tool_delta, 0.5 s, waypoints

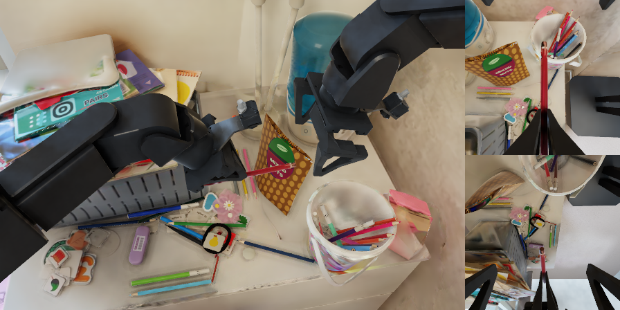R 117 444 380, -27 96 -4, 15 1 -99, 99. L 10 492 359, 63 77 13, 20 0 -98, 7. Camera 765, 0 78 63, 100 0 0

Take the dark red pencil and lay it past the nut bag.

R504502504498500496500 L500500500500500500493
